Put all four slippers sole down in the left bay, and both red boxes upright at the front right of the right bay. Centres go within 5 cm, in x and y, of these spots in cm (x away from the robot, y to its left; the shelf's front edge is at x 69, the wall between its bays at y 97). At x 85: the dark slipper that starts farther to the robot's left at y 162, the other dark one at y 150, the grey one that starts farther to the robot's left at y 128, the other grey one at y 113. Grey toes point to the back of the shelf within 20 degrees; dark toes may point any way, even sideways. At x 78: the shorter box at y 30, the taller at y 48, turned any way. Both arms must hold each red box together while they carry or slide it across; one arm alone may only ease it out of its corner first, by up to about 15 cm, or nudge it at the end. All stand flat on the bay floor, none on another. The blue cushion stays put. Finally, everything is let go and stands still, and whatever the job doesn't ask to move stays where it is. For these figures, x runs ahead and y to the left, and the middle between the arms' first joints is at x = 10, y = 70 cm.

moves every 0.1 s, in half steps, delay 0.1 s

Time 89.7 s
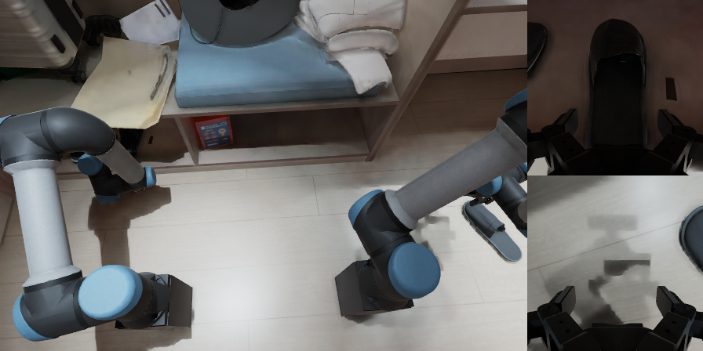C563 R690771362486599502597515481085 L342778435496571571600500506085

R611528473511456493500
R605528470509456493500
R600528468509458491500
R592528465507460491500
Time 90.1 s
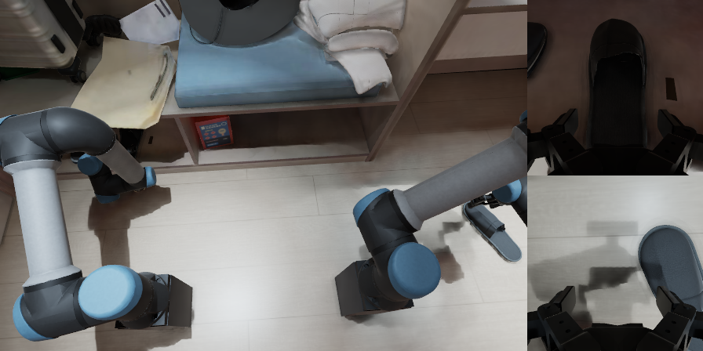C563 R710776357490599505599510510085 L342778435496571571600500506085

R586526464507462493500
R578524466505466492500
R572522467505468494500
R559522470503472494500
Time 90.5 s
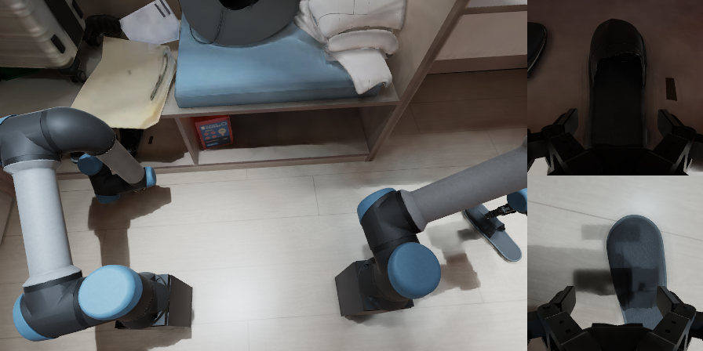C563 R725780351494600507595504532085 L342778435496571571600500506085

R551518473503476494500
R539516476502482496500
R528512483502488496500
R517510490500492498500
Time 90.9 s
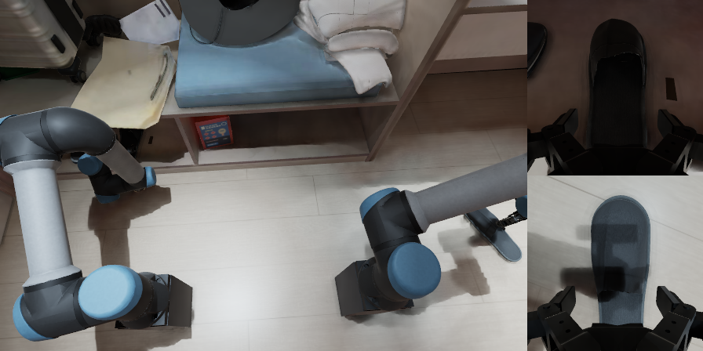C563 R733782346496600508590500544085 L342778435496571571600500506085

R507506495
R502504498
R498504498
R498504500
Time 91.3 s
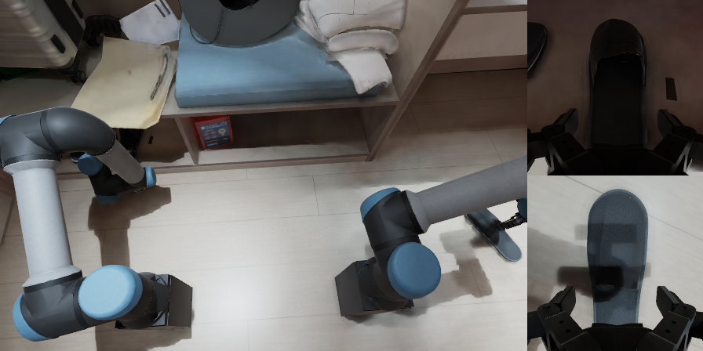C563 R734783346496600508589500545085 L342778435496571571600500506085

R498504500
R498504500
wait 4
R498512502
R496524502
R496532504
R498532504
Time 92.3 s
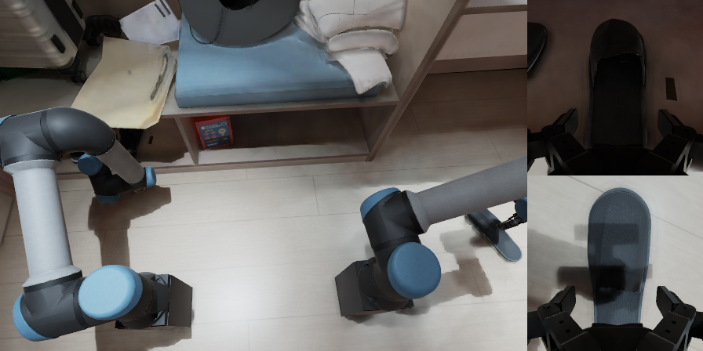C563 R734786346496600507589500545085 L342778435496571571600500506085

R497532506
R497532506
R497522506
R499522506
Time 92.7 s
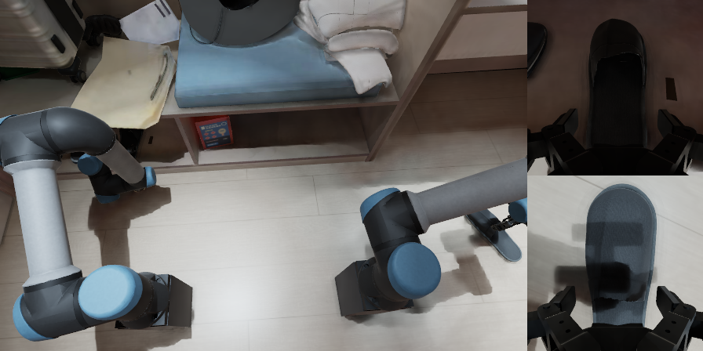C563 R733792347496600507589500545085 L342778435496571571600500506085

R499526506
R497532506
R497532506
R497532506
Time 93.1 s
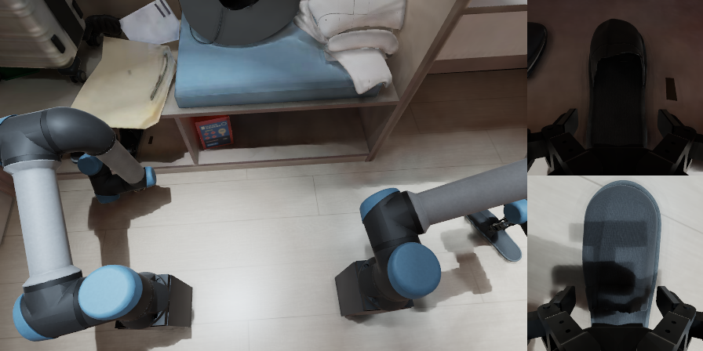C563 R732797347496600507589500545085 L342778435496571571600500506085

R497532506
R497522506
R500508504500500500460
R502496502500500500460
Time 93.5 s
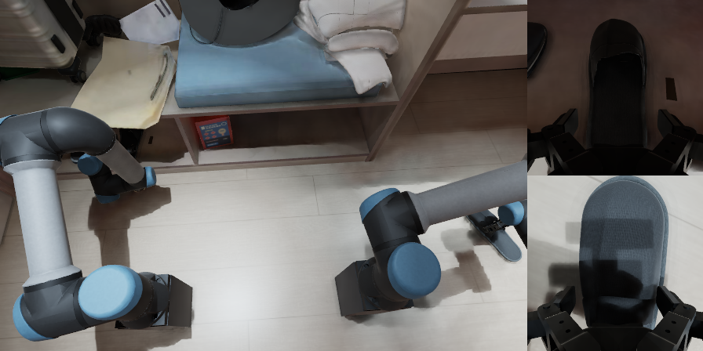C563 R732801348496600507589500545085 L342778435496571571600500506085

R502490502500500500460
R502488502500500500460
R502478502500500500460
R502468500500500500460
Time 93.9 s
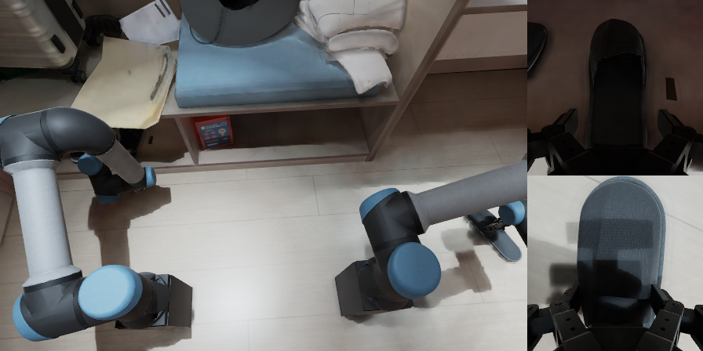C563 R732800348495600507589501545070 L342778435496571571600500506085

R502460500500500498460
R502460502
R502460502
R504458502
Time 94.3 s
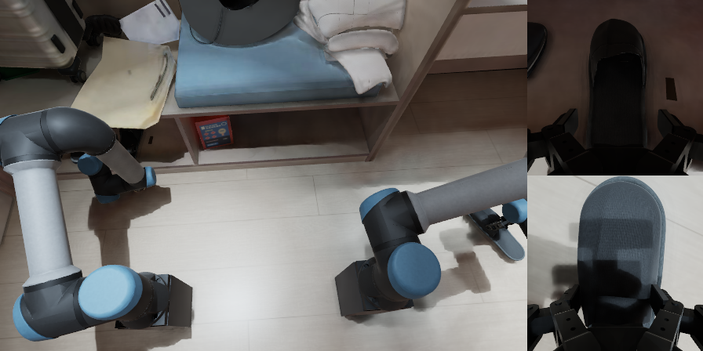C563 R732794348496600507589500545070 L342778435496571571600500506085

R502458500
R504464500
R502478500
R504488500
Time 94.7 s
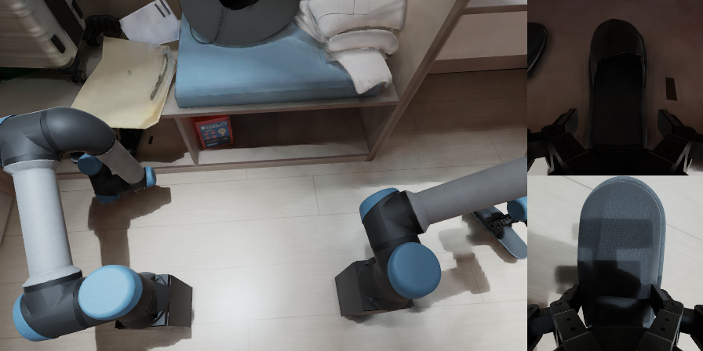C563 R732790348496600507589500545070 L342778435496571571600500506085

R502492500
R504492500
R504492500
R504492500
R502494500
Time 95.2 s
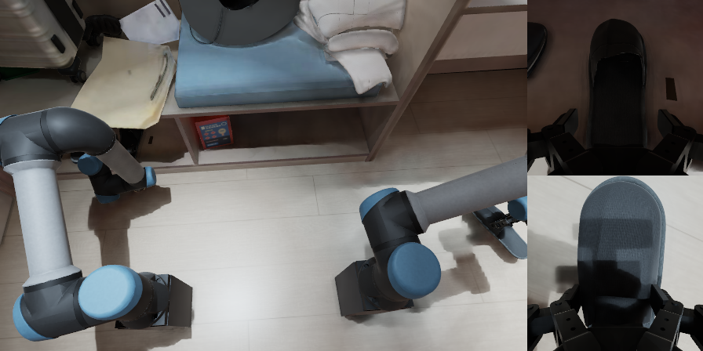C563 R732789348496600507589500545070 L342778435496571571600500506085

R502496500
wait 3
R498498502500502500490
R489496507500506502490
R477494514500510502490
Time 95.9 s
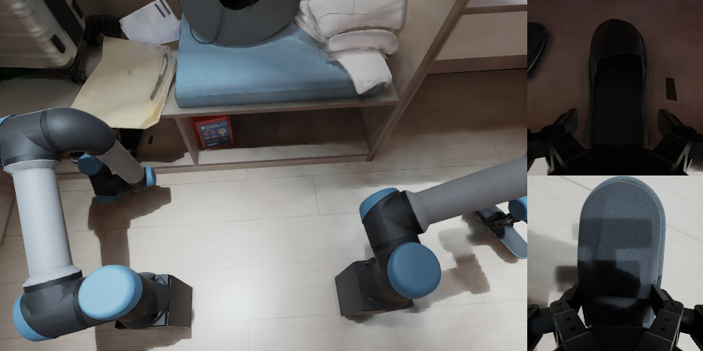C563 R731788348496600507590500544070 L342778435496571571600500506085

R464492521498516502490
R451488527498520502490
R439486532498526504490
R426482537498528504490
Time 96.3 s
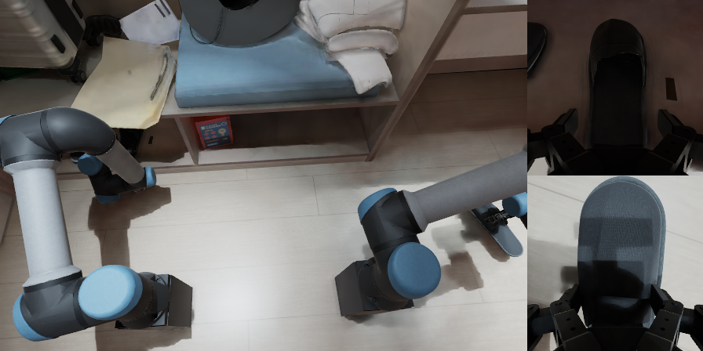C563 R723786352495600507594502533069 L342778435496571571600500506085

R416480538496534504490
R408478539494536503490
R402478536494540503490
R394476536494540503490
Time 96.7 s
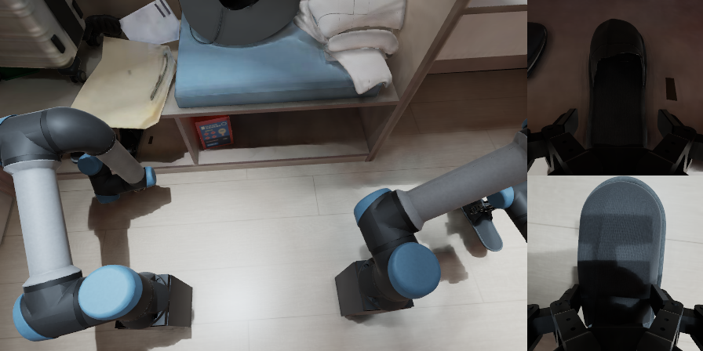C563 R707783359494600504599505511069 L342778435496571571600500506085

R388474531494544503490
R383474529494544503490
R381474522494546503490
R380472518492546501490
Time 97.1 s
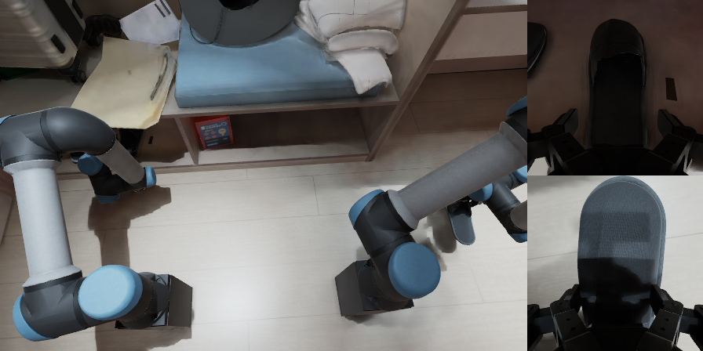C563 R686778364493600502598507483069 L342778435496571571600500506085

R378472512492546501490
R381474506492544499490
R383476500494544499490
R386476497492544499490
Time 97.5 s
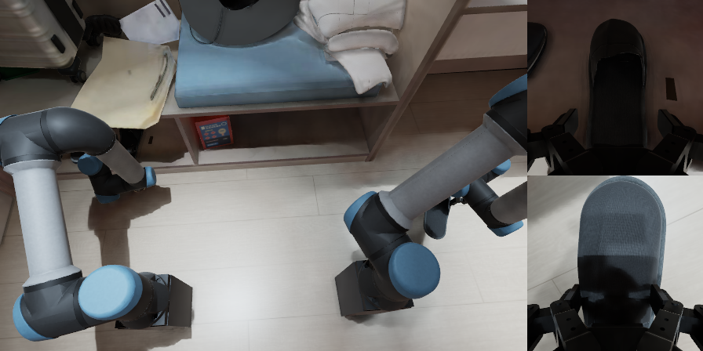C563 R664773365493600499589506455069 L342778435496571571600500506085

R390476493492542499490
R399478490492538499490
R407480485494534499490
R417482484496532500490
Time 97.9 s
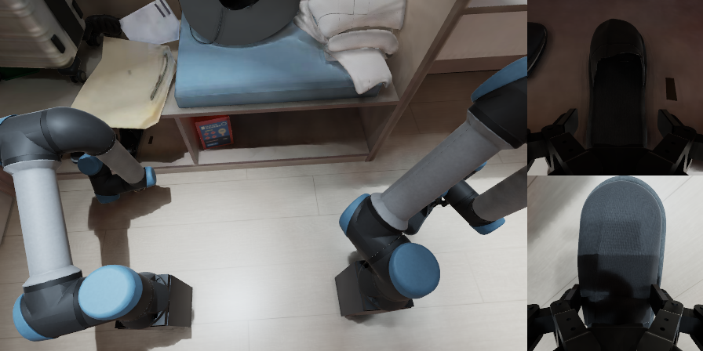C563 R645769363493600496575503434069 L342778435496571571600500506085

R427484485496528500490
R437488486496524498490
R449490487496520498490
R463494490498514498490
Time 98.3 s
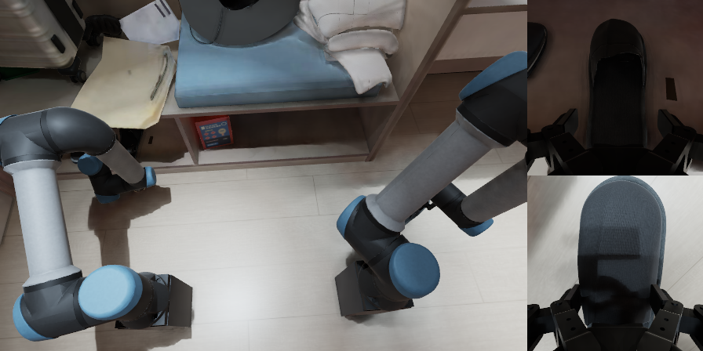C563 R634766361493600495564501423069 L342778435496571571600500506085

R479496494498508500490
R488498497
R496500500
hold
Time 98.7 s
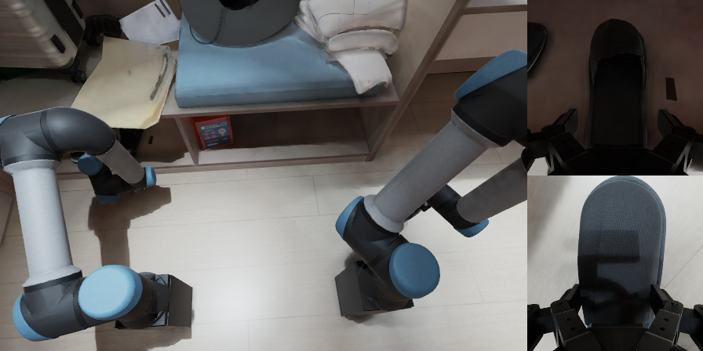C563 R631765360493600494561500421069 L342778435496571571600500506085

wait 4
R494500501
R479498512500502500490
R457496524498504498490
R434492536498506496490
R415488544499506494490
